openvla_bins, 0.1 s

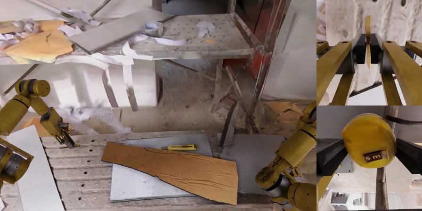R 496 334 917, -4 85 53, 100 3 1, 71. L -431 193 1078, 19 69 70, 16 68 -72, 6. Camera 935, -2 -72 -69

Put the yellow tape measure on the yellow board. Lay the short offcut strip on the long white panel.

127 128 128 128 128 129 141 128 128 128 128 128 128 4
